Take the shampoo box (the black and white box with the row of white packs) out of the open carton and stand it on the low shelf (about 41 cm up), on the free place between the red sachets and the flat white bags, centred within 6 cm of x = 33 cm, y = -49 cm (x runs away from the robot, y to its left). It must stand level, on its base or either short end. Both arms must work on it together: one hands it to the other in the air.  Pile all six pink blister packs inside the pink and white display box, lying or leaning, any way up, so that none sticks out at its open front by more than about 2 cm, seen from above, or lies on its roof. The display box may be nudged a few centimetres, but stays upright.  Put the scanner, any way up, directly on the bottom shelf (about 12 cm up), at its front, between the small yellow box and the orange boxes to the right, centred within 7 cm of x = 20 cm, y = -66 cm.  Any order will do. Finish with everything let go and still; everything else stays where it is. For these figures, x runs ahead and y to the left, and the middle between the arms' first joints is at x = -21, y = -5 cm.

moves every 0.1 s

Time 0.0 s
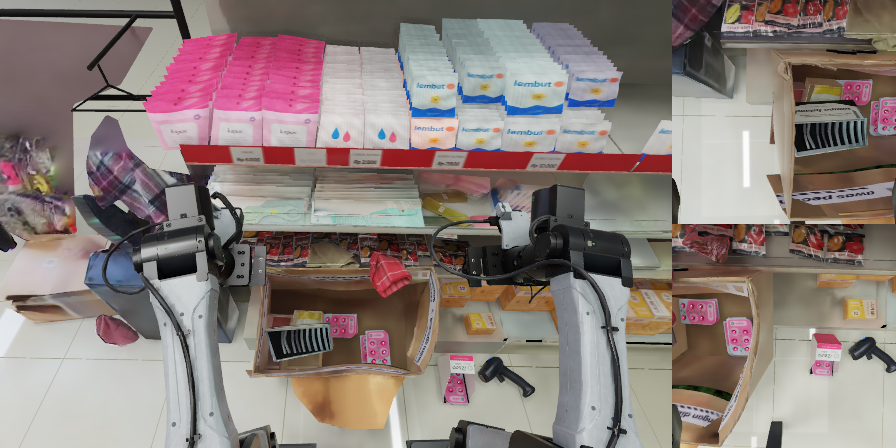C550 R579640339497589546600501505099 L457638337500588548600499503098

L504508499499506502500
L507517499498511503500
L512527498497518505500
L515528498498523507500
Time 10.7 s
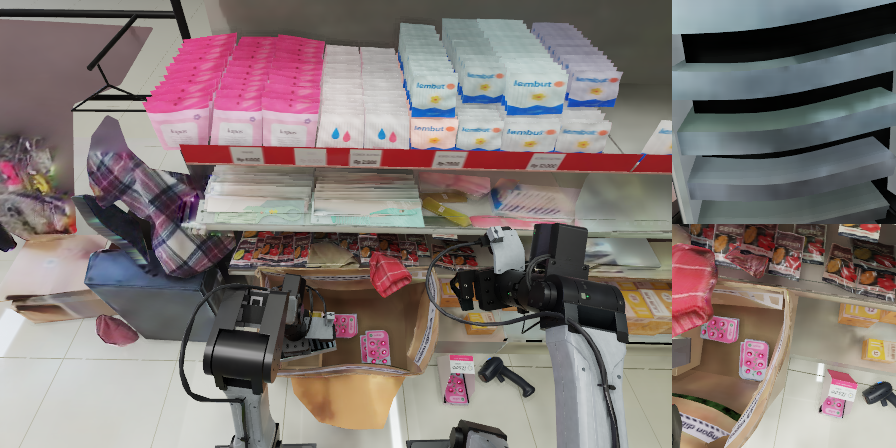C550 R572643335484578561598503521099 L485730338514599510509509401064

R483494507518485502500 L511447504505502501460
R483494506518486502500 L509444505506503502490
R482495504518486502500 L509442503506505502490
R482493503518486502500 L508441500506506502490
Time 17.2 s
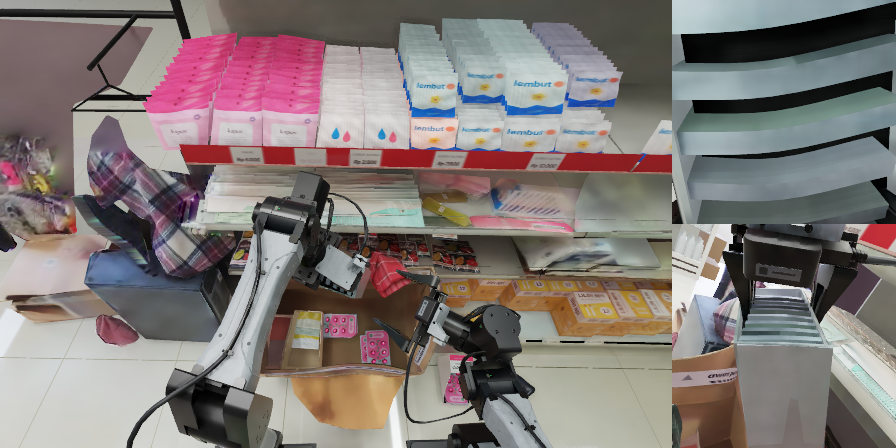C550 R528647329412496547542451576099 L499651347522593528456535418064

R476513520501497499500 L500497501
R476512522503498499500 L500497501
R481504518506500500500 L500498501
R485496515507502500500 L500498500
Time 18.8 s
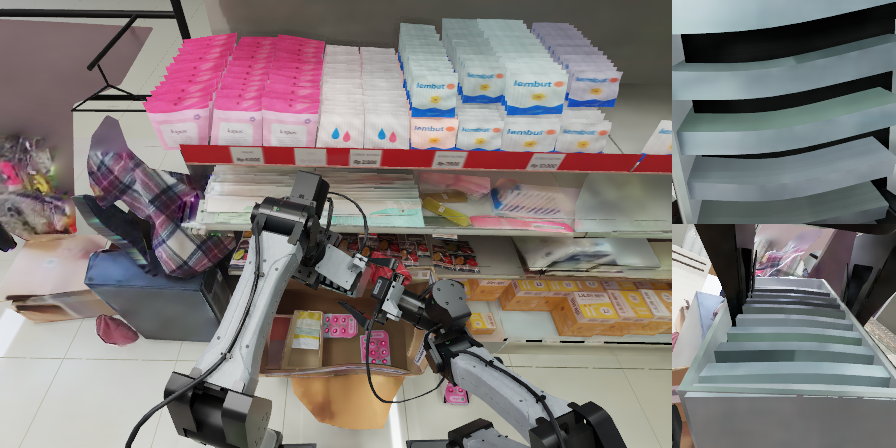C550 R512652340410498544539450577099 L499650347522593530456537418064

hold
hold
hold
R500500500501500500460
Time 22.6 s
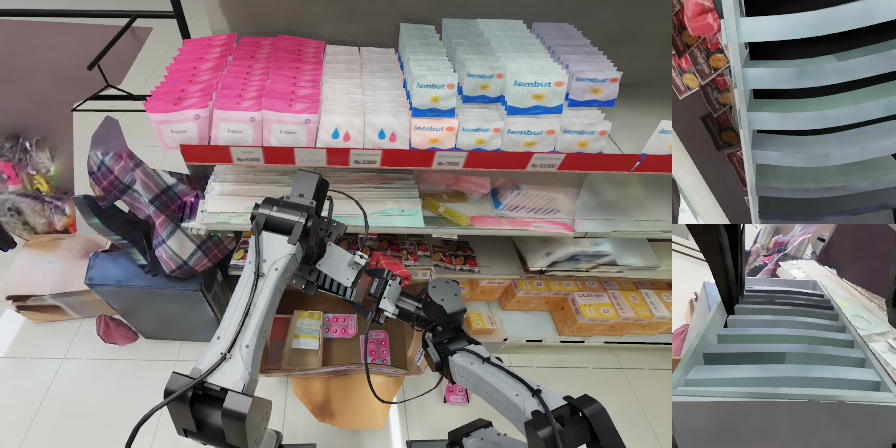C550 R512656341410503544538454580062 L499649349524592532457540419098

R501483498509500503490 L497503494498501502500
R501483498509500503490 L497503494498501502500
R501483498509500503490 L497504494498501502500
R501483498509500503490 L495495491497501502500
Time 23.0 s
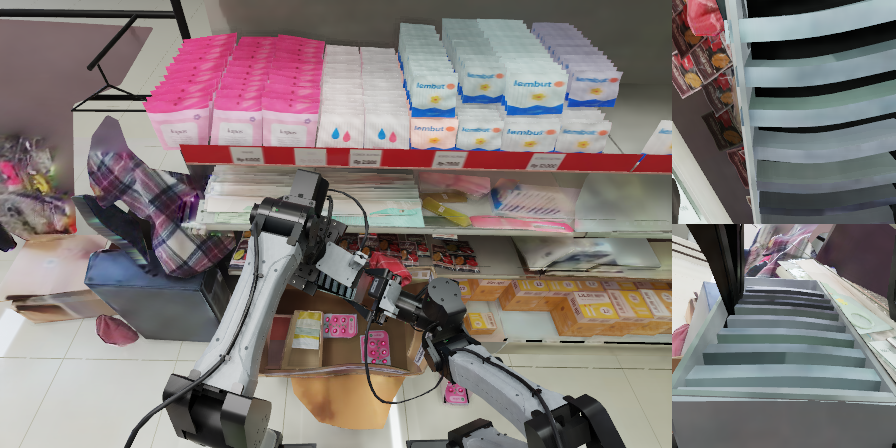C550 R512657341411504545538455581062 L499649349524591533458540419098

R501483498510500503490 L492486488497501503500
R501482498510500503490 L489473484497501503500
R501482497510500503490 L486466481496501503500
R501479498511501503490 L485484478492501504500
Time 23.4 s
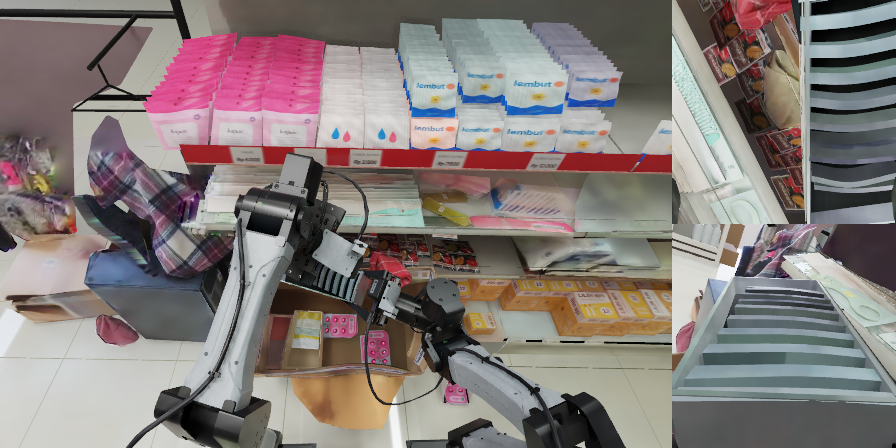C550 R512659340410505544537457582062 L498634348527586542460550423098

R501475499512501503490 L473504480488496506500
R501474500513501504490 L461518483486491506500
R501473500514501504490 L456515487488489506500
R501471500514501504490 L454513488490488505500
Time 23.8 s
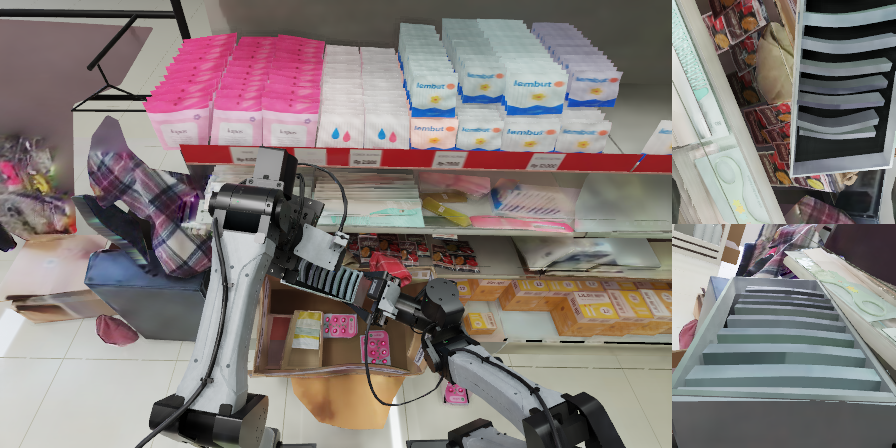C550 R512659340410507544537458583062 L488633348522588543469548418098

R501471500514501504490 L454512487491488504500
R501471500514501504490 L457512486492488504500
R513463495514504506490 L458514486491489504500
R525455490514507507490 L460516488491489503500
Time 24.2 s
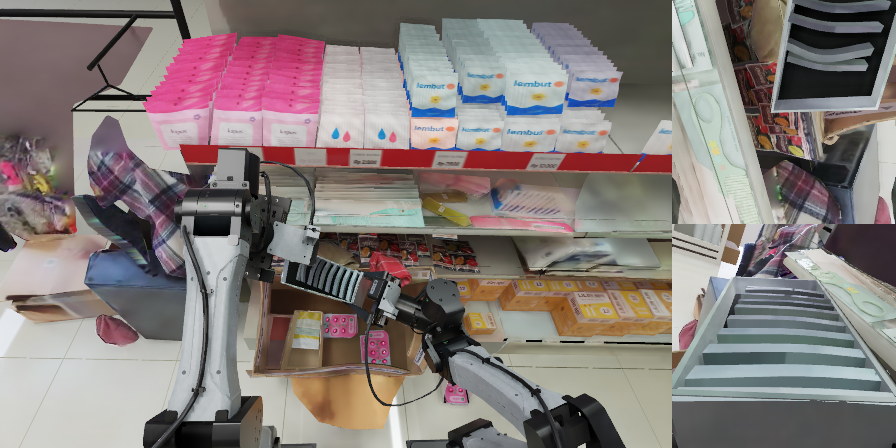C550 R513658340411506544538457582062 L475632348515587547483549414098

R525454488514507507490 L468516489491492503500
R531456489512509508490 L477516489491495503500
R534464490509509508490 L485514489492498503500
R541472489505511508490 L485514490492498502500
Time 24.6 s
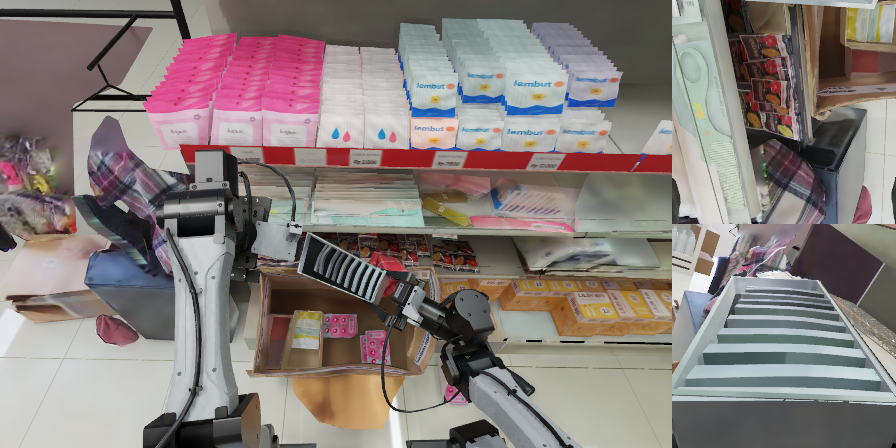C550 R523649336415498552548455575062 L468632348511587547490548413098

R531476492505509506490 L488514489492498502500
R530475491506509506490 L493514489492500502500
R533476490505509506490 L497514489492501502500
R541476488504511507490 L497513489492501502500
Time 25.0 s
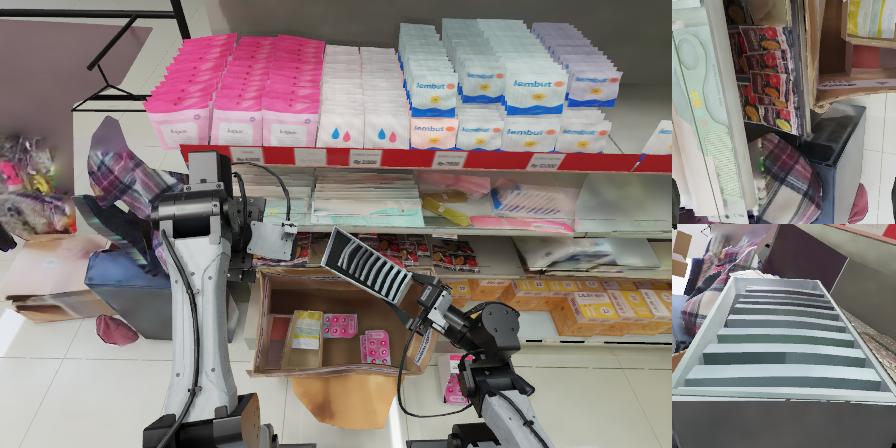C550 R534645334421494561557458570062 L466633348510587548492549413098

R532477491505510506490 L497513489492502502500
R529478491505510505490 L497513489491502502500
R532482491503511505490 L497513489491501502500
R541482491502514505490 L497513489491501502500
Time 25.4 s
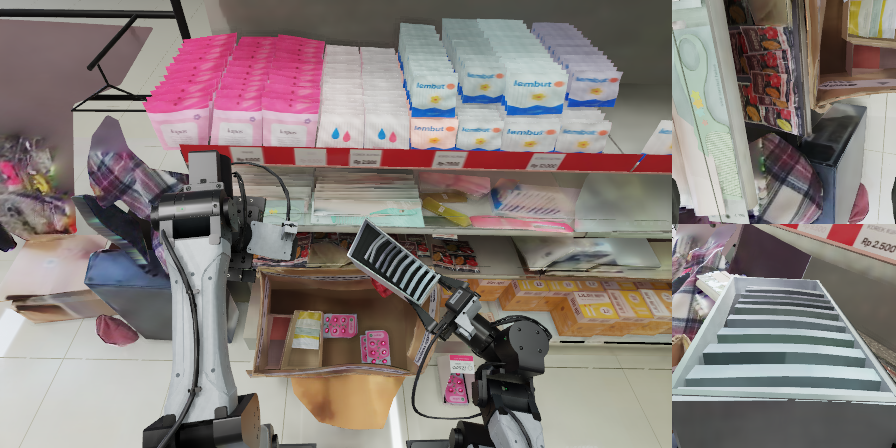C550 R545641332429490570567461563062 L466633348510587548492549413098

R532483494504512504490 L497513489491501502500
R530484494503511504490 L497513489491501502500
R532486493502512504490 L497513489491501502500
R538485492502515503490 L497513489491501502500
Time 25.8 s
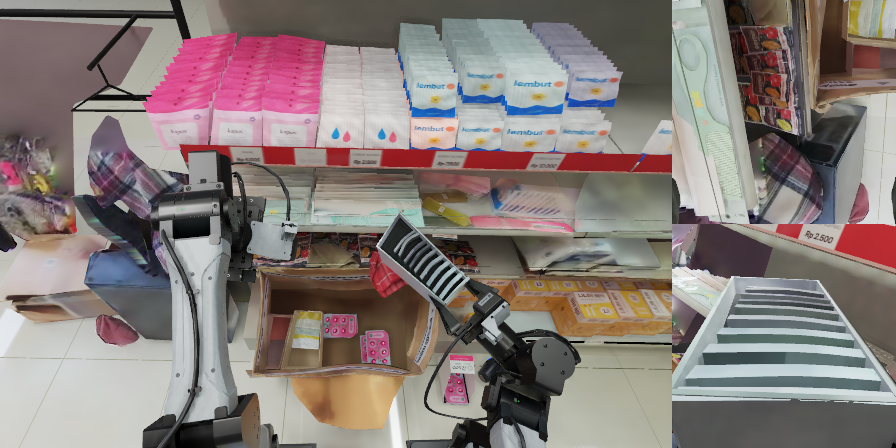C550 R557639331440489579577464553062 L466633348510587548492549413098

R542487493502517503490 L497513489491501502500
R540491493501516502490 L497513489492501502500
R536492494501515502490 L497511491493501502500
R535500495500515501490 L497510494494501502500
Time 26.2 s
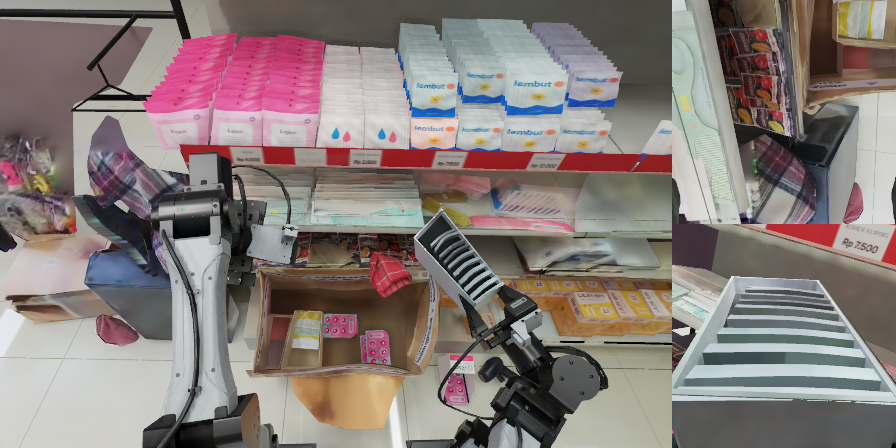C550 R570638329455490589586469540062 L466634346510589545491546412098

R536507497499514501490 L497509496495500502500
R540514498498515501490 L497508497496500502500
R530510500500512500490 L497508497496500501500
R528512500500512500490 L497508497496500501500
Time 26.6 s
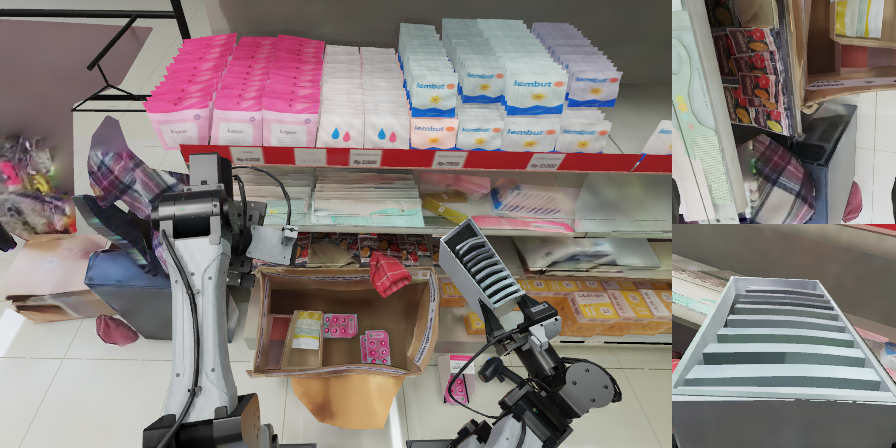C550 R581644329467493594592476531062 L466634346510589545490545411098

R529514499500512498490 L497507497496500501500
R536519499499514497490 L498508497496500501500
R531514500500513497490 L498508497496500501500
R530516500500512496490 L498508498496500501500
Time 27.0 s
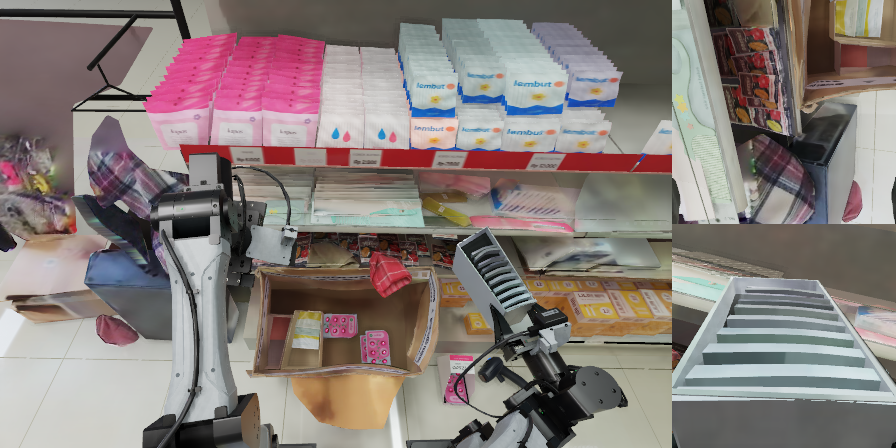C550 R589651329476497597595481523062 L466634346510589544490545411098

R531516499500512495490 L498507498496500501500
R539521499499515495490 L498507498496499501500
R531516499499512495490 L498507498496500501500
R530514500500512494490 L498507498496500501500
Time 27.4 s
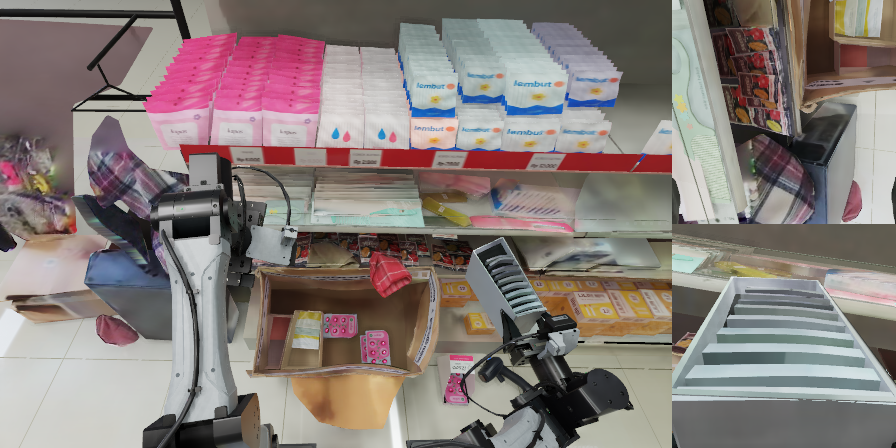C550 R599659329485501599598487515062 L466634346510589544490545411098

R533514502500512493490 L498507498496500501500
R537517502500513494490 L498507498496499501500
R532512502500511494490 L498507498496500501500
R529505505502510492490 L498507498496500501500
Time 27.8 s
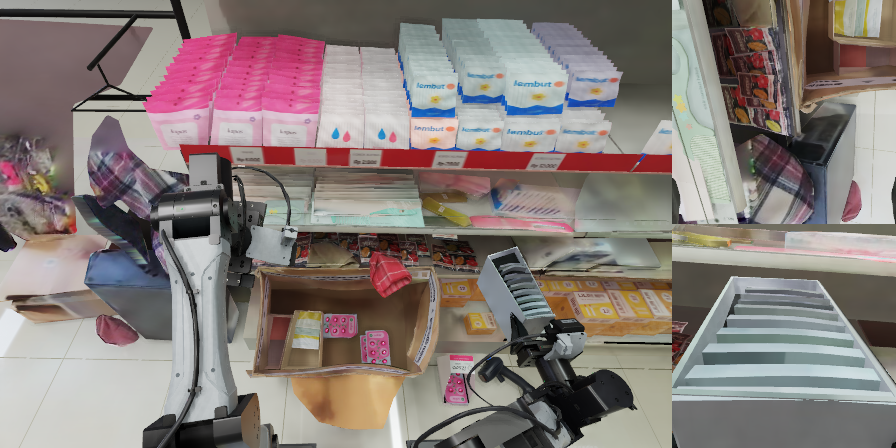C550 R608668330494505600600493506062 L466634345510589544490545411098

R524495507504507489490 L498507498496500501500
R523492509505505489490 L498507499497500501500
R522489509505505490490 L498507499497500501500
R519483509505504489490 L498507499497500501500
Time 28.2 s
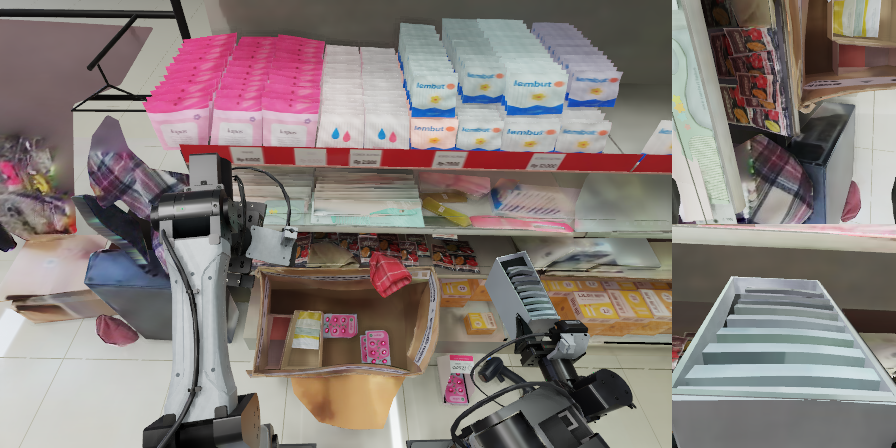C550 R613672332499506600600494502062 L466634345510589544490545411098

R516479509506503489490 L498506499497499501500
R515479508506503489490 L498506499497499501500
R514482507505503491490 L498505499
R513483507505503492490 L499505499
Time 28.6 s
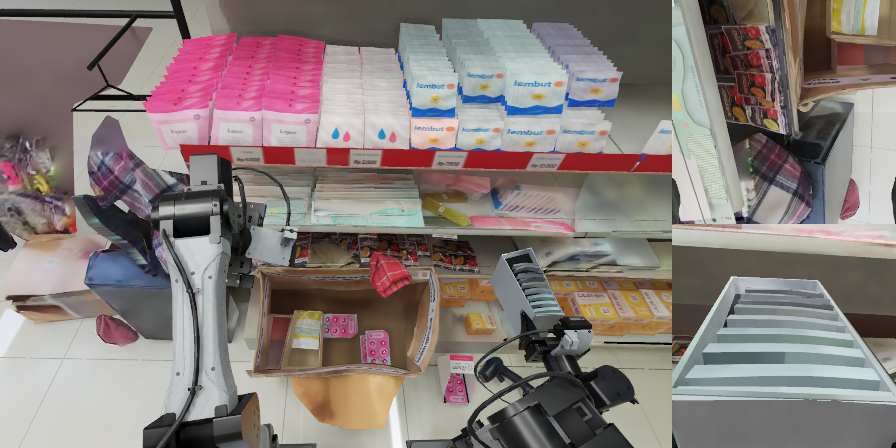C550 R616672334500505600600492500062 L465634345509590543490544411098

R513483507505502492490 L499505499
R512484507505502492490 L500505499
R510483505504502492490 L500504499
R507482504504502491490 L500504499
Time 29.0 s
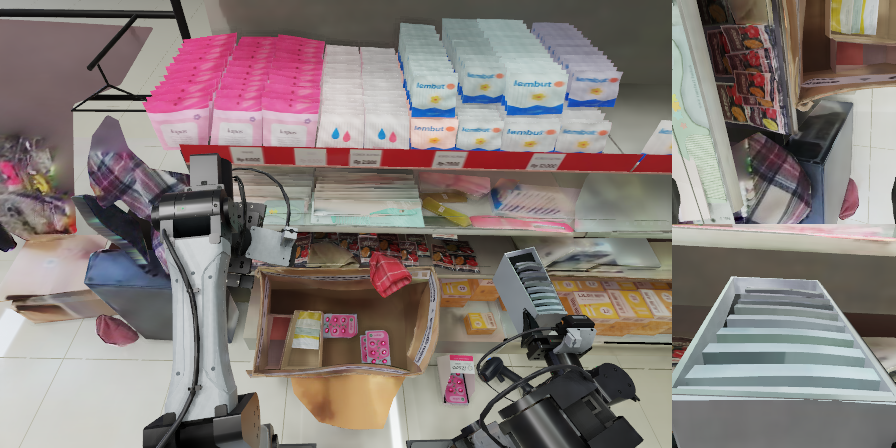C550 R618673335501505600600493499062 L465635345509590543490544411098

R506481503504502491490 L500504499
R506482503504502491490 L500504499
R505482503504502491490 L500504499
R505482503504501491490 L500504499
R505482503504501491490 L500504499
R505482503504501491490 L500503499
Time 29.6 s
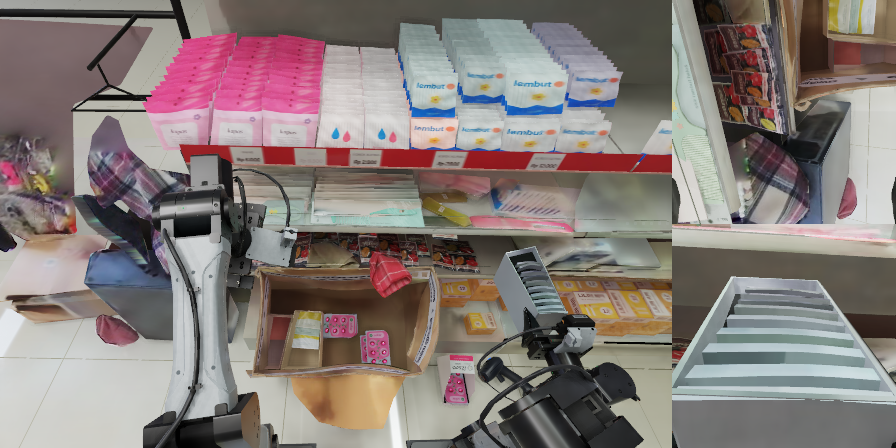C550 R619672335501505600600493499062 L465635345508590542490543410098

R505482503504501491490
R505483502504501491490
R505483502504501491490
R504484502504501492490
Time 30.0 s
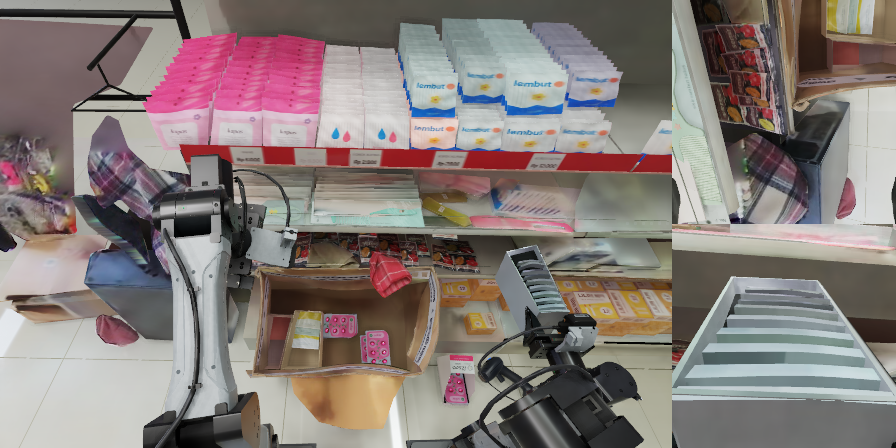C550 R619671335501504600600491499062 L465636345508590542490542410098

R503486502503501493490
R503487502503501494490
R503488502503501494490
R503488501503501494490
R503488501503501494490
R503488501503501494490
R503488501503501494490
R503488501503501494490
R503488501503501494490
R503488501503501494490
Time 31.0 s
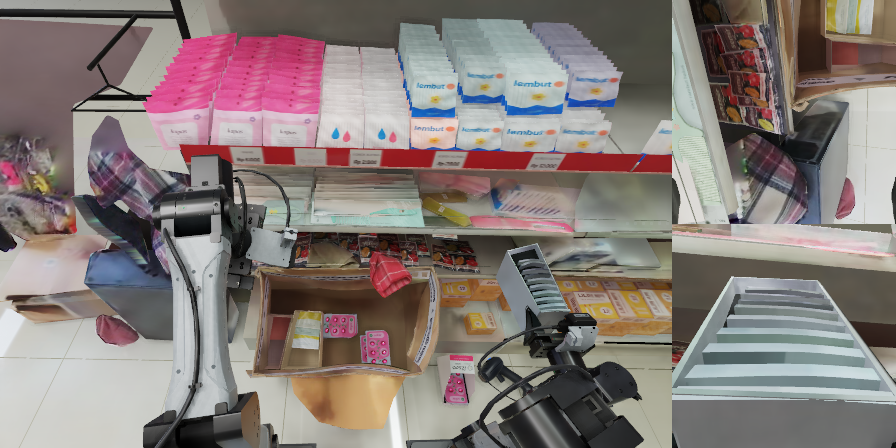C550 R619670335501503600599489499062 L465636345508591542490542410098

R503490501502501495490
R502492501502501497490
R501495501
R500497501
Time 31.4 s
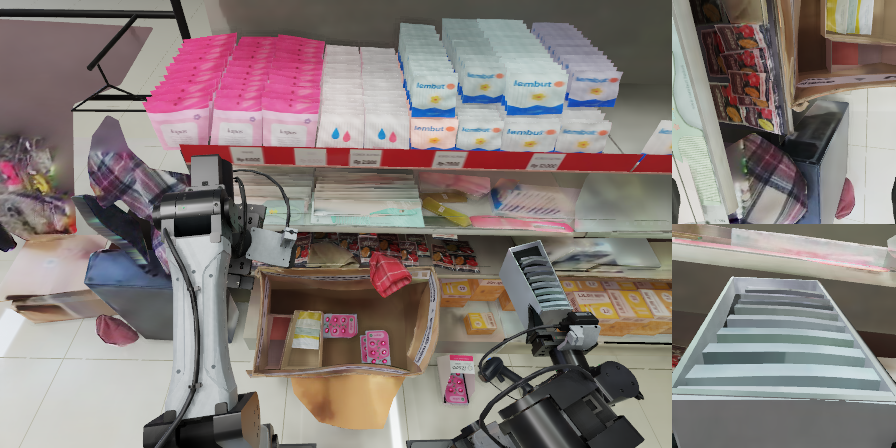C550 R619668336501501600599486499062 L465636345508591542490542410098

hold
hold
hold
hold
R506503514
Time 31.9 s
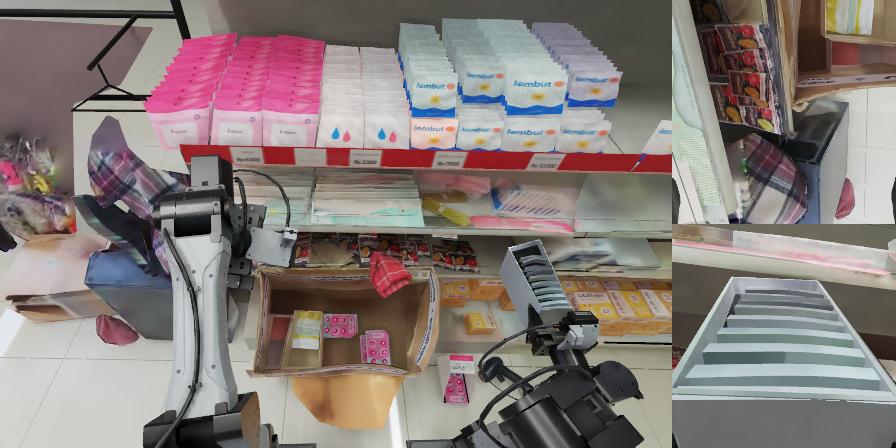C550 R619668336501500600599486499062 L465636345508591542490542410098

R511506527499501502490
R513506528
R517508529499503503490
R520509531499504503490
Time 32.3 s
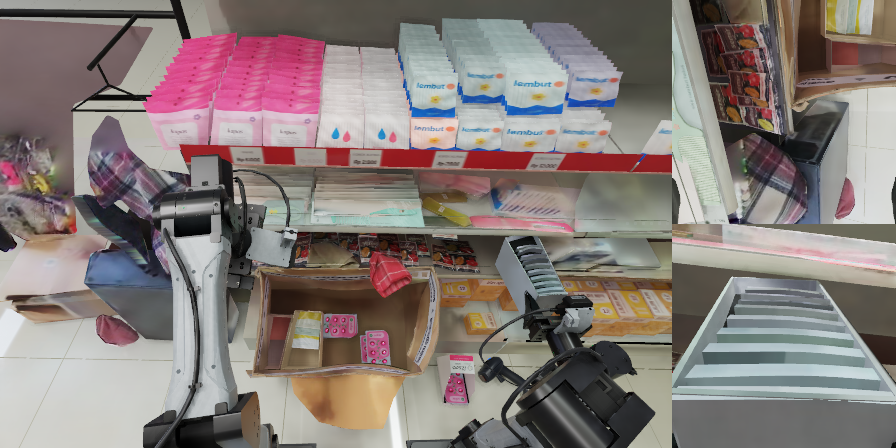C550 R622670346499502600599488501062 L465636345508591542490542410098

R520509532499503503490
R517508535499503503490
R514505537500503502490
R511504535501503502490
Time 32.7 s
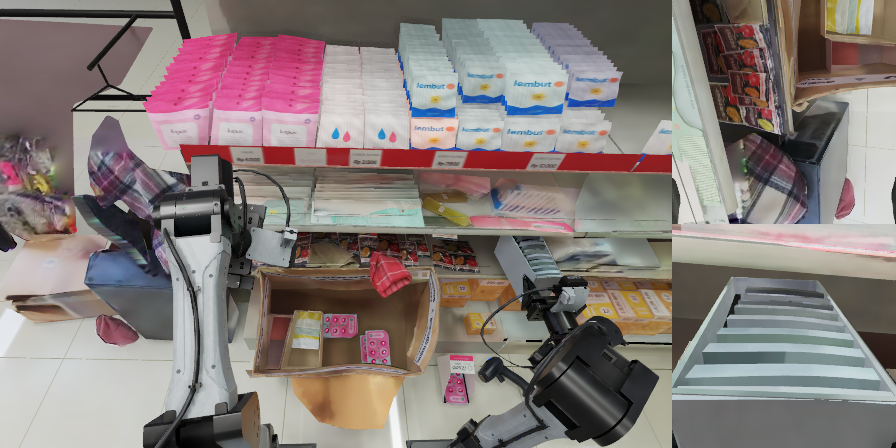C550 R626673358499503600600491501062 L465636345508591542490542410098

R508504537502502501490
R506502537502503500490
R505498536503503499490
R504495538504503498490
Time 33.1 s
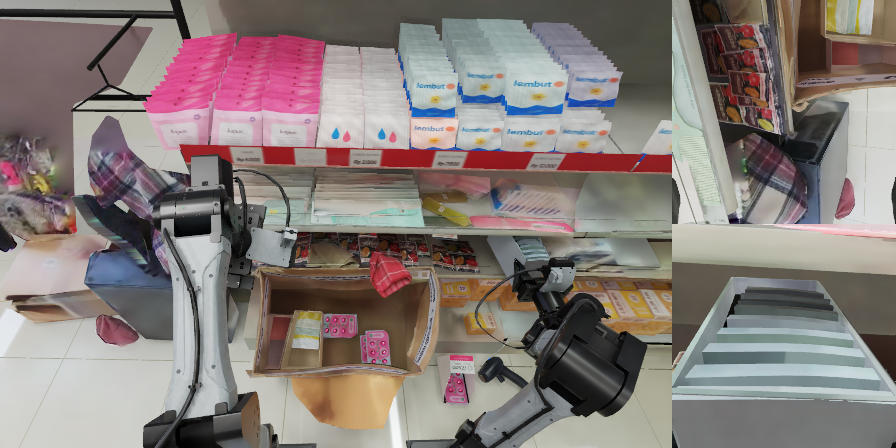C550 R625675371499503600600493501062 L465636345508591542490542410098

R505496539504503498490
R506498536504503499490
R506503536504503499490
R506506537504503499490
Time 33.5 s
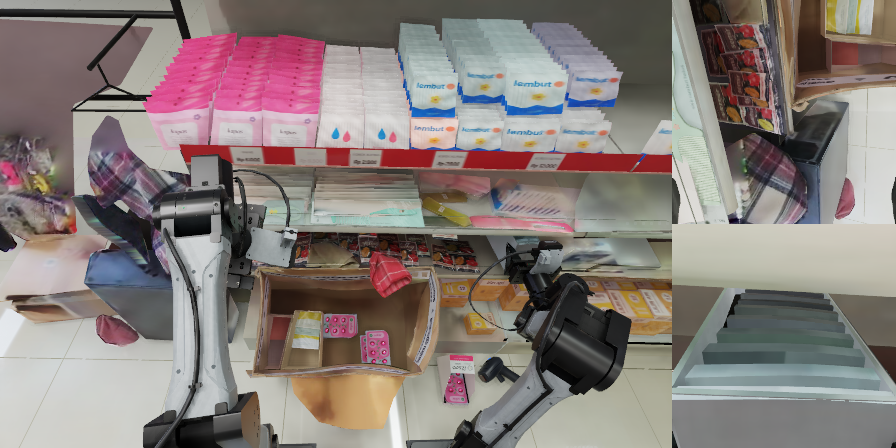C550 R625677384499502600600493501062 L465636345508591542490542410098

R506505532504503498490
R505514521503503498490
R505522510503503497490
R506524505503502497490
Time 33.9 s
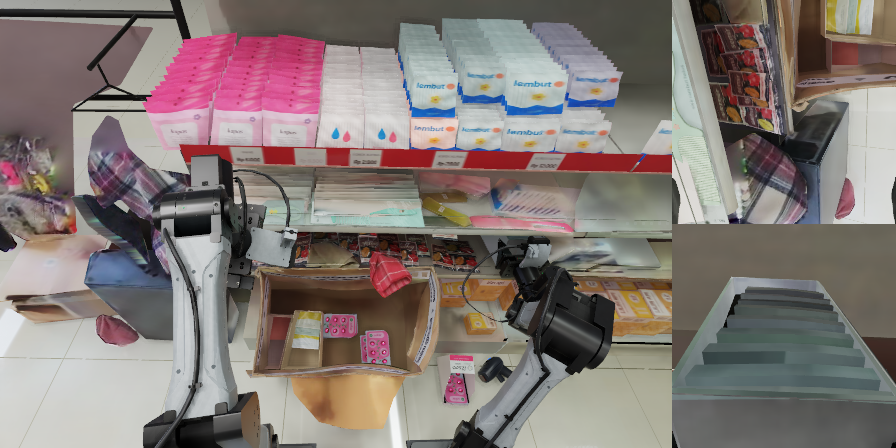C550 R625686391500504600600495500062 L465636345508591542490542410098

R505523502503502496490
R503515500504501495490
R503505500505501495490
R502507499504501496490
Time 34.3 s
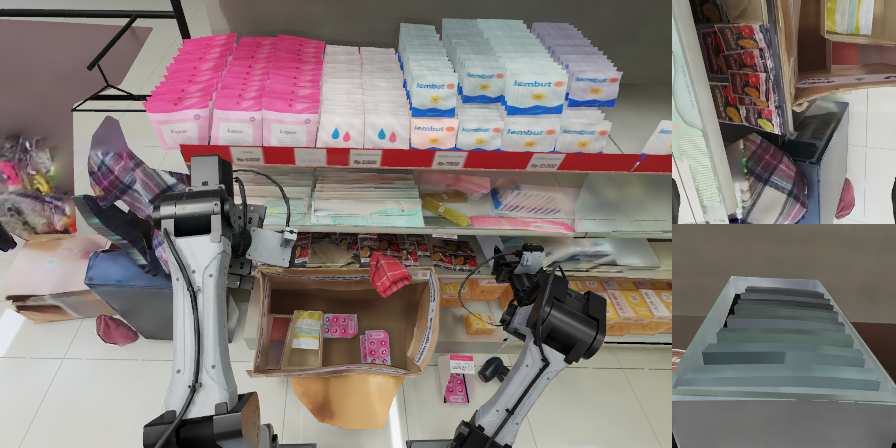C550 R626692391501502600600494499062 L465636345508591542490542410098

R502511499502501497490
R502509499501501497490
R502512499
R502514498
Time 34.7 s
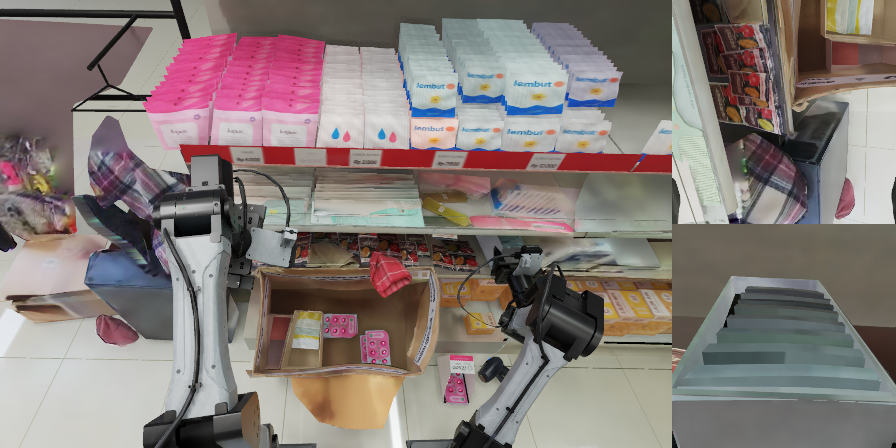C550 R626693391501500600600492499062 L465636345508591542490542410098

R502516498
R501518498
R501520498
R501522498
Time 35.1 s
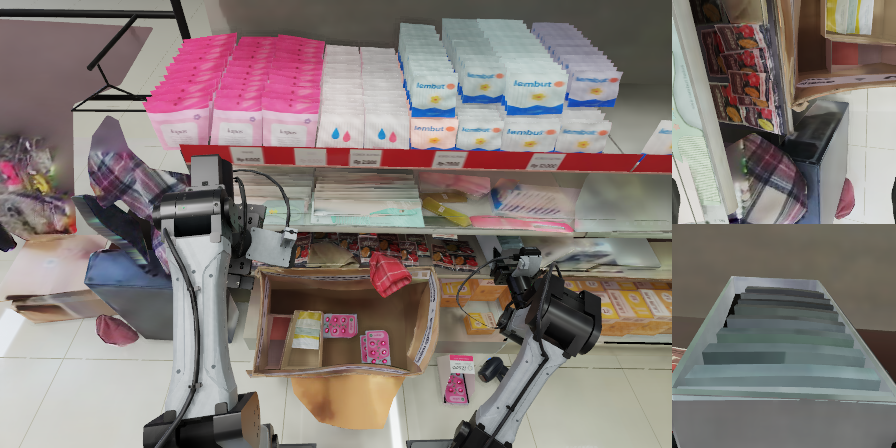C550 R626694391501498600600490499062 L465636345508591542490542410098

R501522498
R501521498497501502490
R501521498496501502490
R501521498496501502490
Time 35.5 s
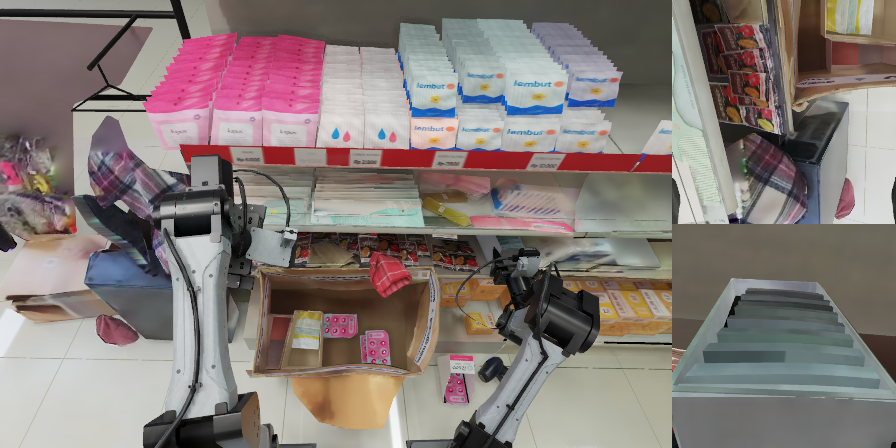C550 R626694392501496600599489499062 L465636345508591542490542410098

R501521497495501502490
R502520497495501502490
R501521497495501503490
R501521497495501503490
R501521497495501503490
R501521497495501503490
R501521497495501503490
R501520497495501503490
R501521497494501503490
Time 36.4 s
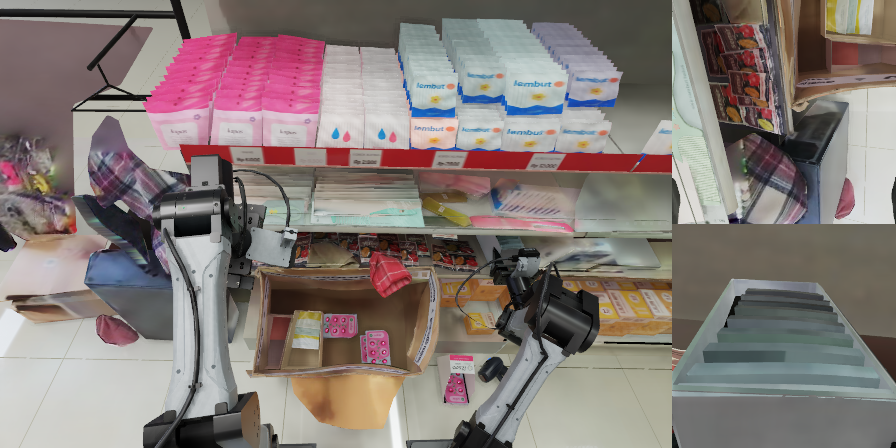C550 R626694392501495600599488499062 L465636345508591542490542410098

R502520497494501503490
R502520497494501503490
R501520497494501503490
R502520497494501503490
R502520497494501503490
R502520497494501503490
R501520497494501503490
R502520497494501503490
R501520497494501503490
R501520497494501503490
R501520497494501503490
R501520497494501503490
R501520497494501503490
R501519498495501503527
R501519498495501503527
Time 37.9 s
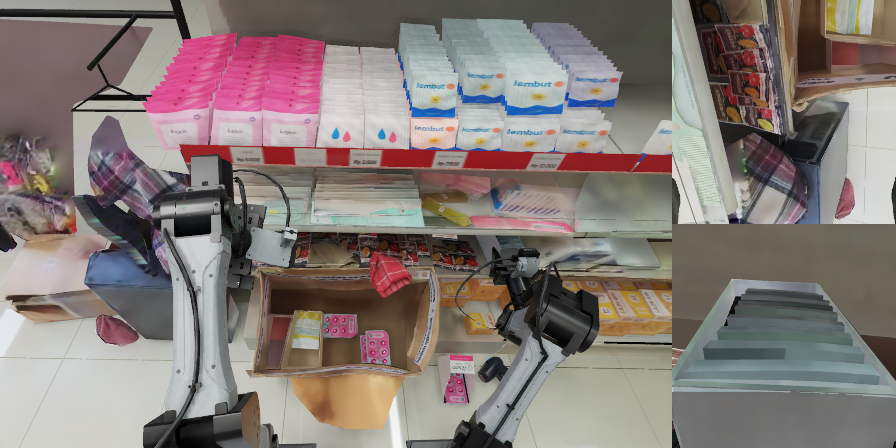C550 R626695392501496600599489499076 L465636345508591542490542410098

R501518498495501503524
R500511498496500503500
R500507499497500502500
R499506499497500502500
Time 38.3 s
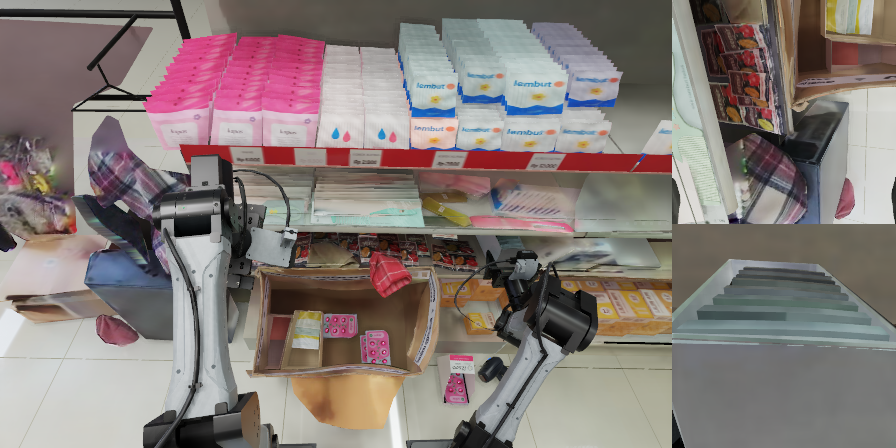C550 R626698392501498600599490498088 L465636345508591542490542410098

R499502489
R499498480
R498496470
R500486465
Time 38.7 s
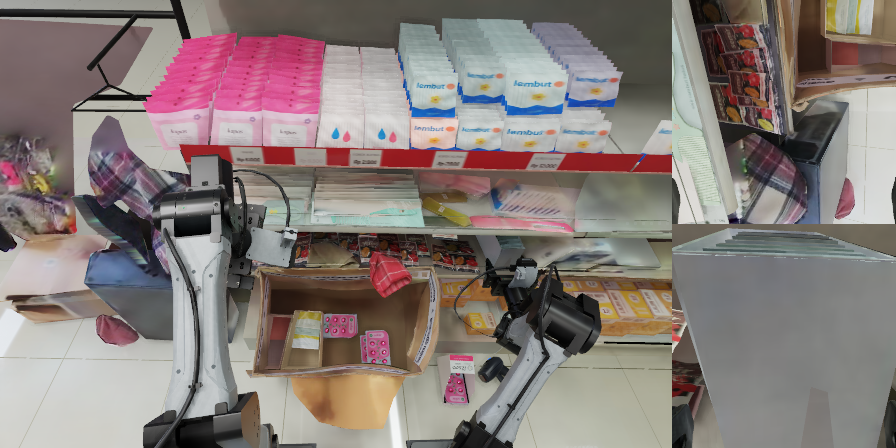C550 R626702385503504600600494497088 L465636345508591542490542410098

R502484462500500500500
R501489459498501501500
R499495463497501503500
R500507468494502506500
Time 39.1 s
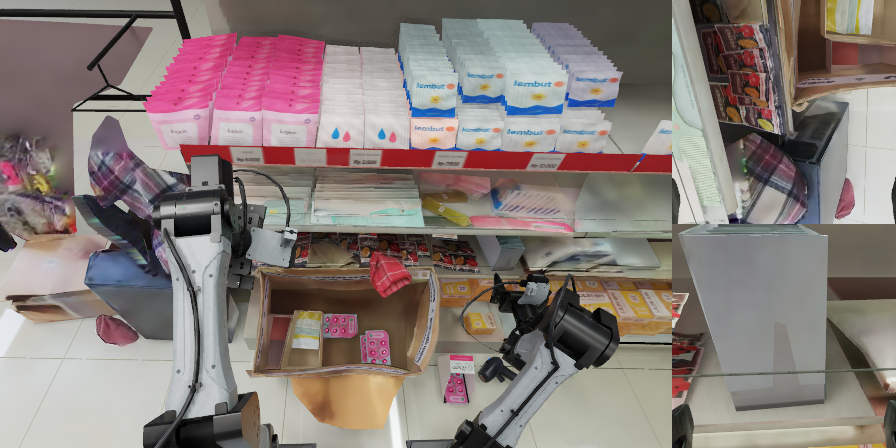C550 R629703373508509599600497492088 L465636345508591542490542410098

R500515472492503508500
R500517476491503508500
R501523477489505510500
R503527477488506512500
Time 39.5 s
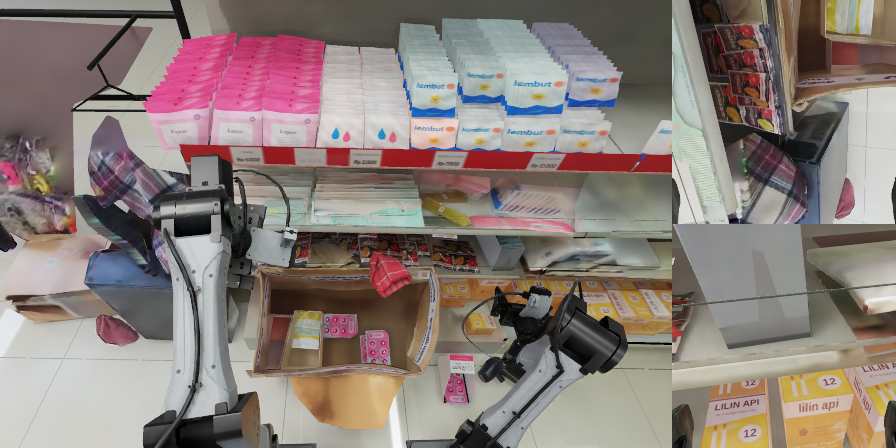C550 R629710366512519597599505487088 L465636345508591542490542410098

R503526479489506511500
R504530478488507512500
R504534477487508513500
R502534478487507513500
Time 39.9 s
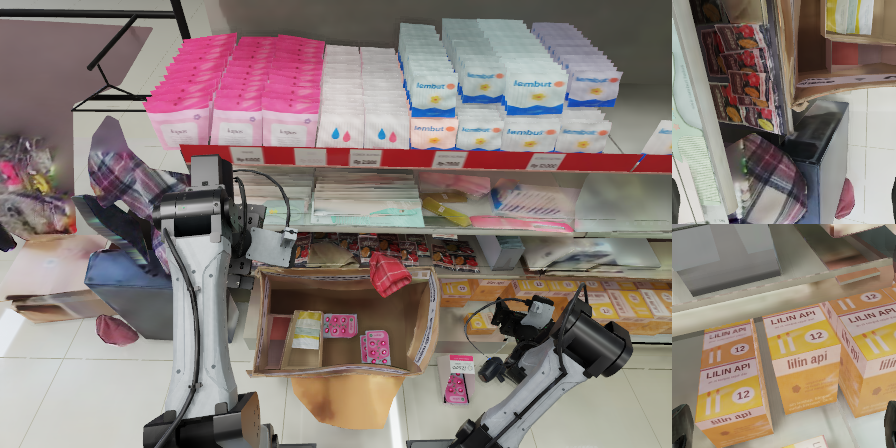C550 R632718361517531594597512479088 L465636345508591542490542410098

R501540476486508515500
R500545473484509516500
R499543475485508515500
R499545474485509516500
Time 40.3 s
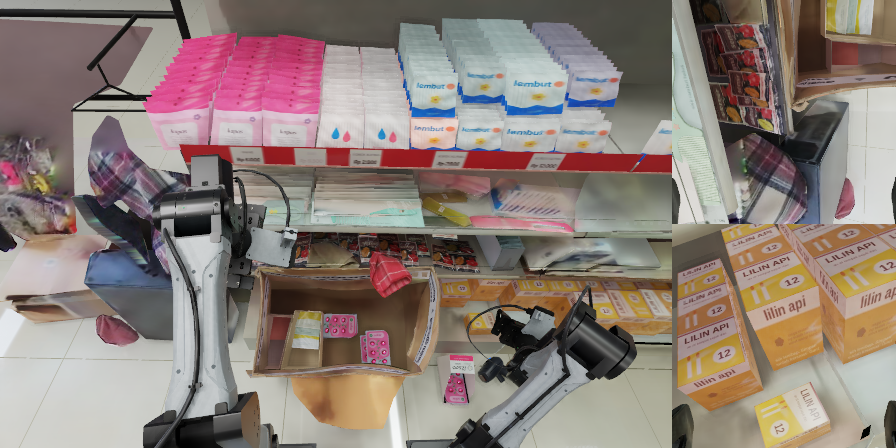C550 R634729355521545587593518468088 L465636345508591542490542410098

R499545474485509517500
R499540476487508515500
R500541475487509516500
R500542474486510517500
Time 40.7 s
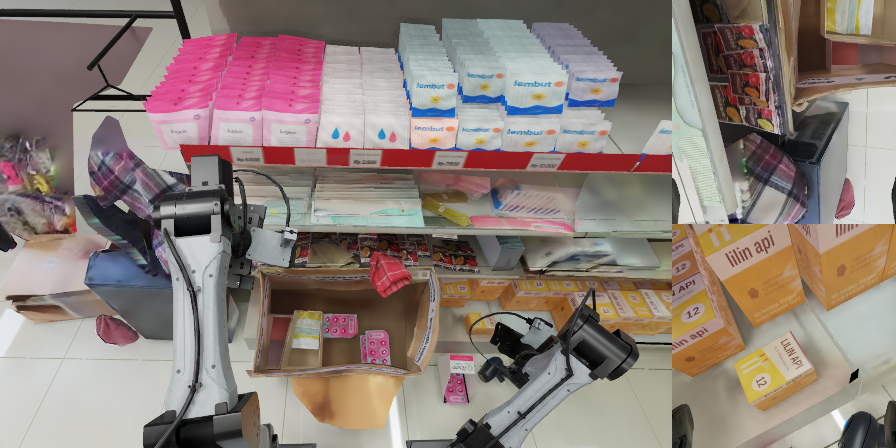C550 R636740349522558578588523458088 L465636345508591542490542410098

R499539477487509516500
R497541475486510517500
R496543473486510517500
R495539474487510516500
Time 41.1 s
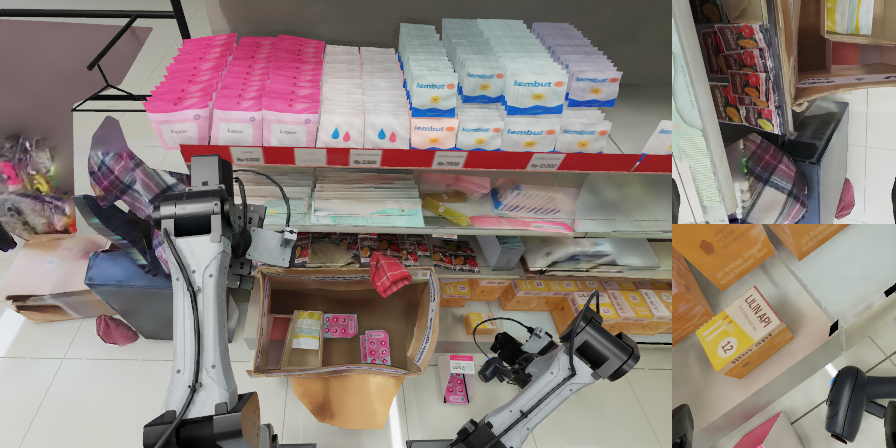C550 R638751343521570568581526448088 L465636345508591542490542410098

R495541473486510517500
R495542473486511518500
R495539475487510516500
R492542473486510517500
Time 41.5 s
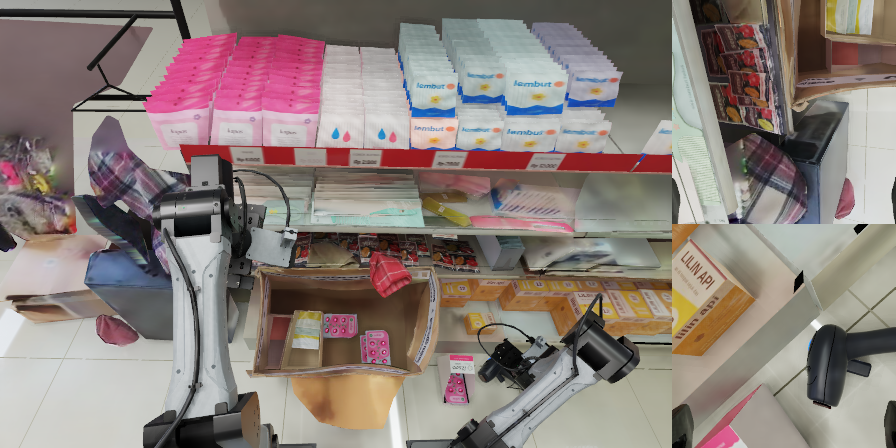C550 R640762338519580557573528437088 L465636345508591541490542410098

R490544472486510518500
R491543474487510517500
R490540477488509516500
R488535481490508514500
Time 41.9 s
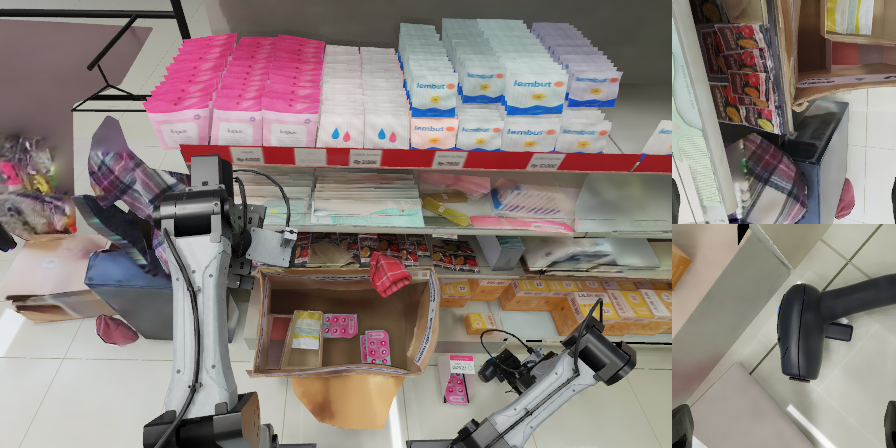C550 R641774333515587547565527429088 L465636345508591541490542410098

R488529486492507512500
R489524488493506510500
R489520489494505510500
R489516491495504509500
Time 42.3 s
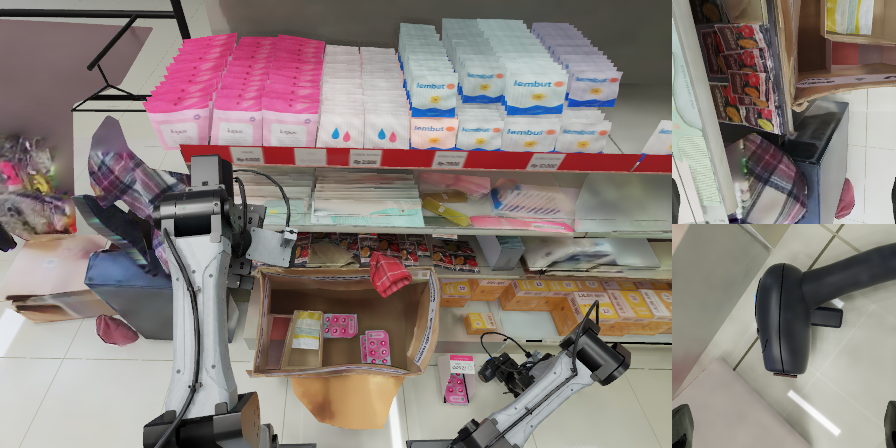C550 R641781332513590541561526425088 L465636345508591541490542410098

R488514493497503508500
R487513494497502507500
R487513495498502507500
R488513497498502506500
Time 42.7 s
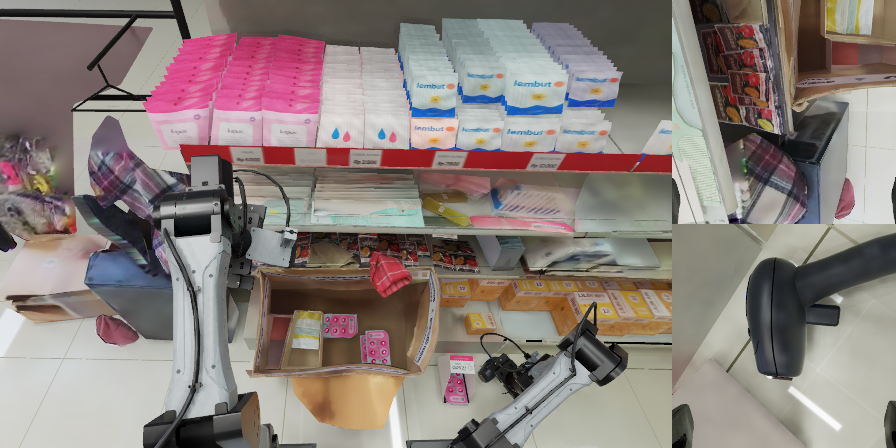C550 R641784331512591540559526424088 L465636345508591541490542410098

R489511497498502506500
R488508496498502506500
R488505496499501506500
R487504496499501506500
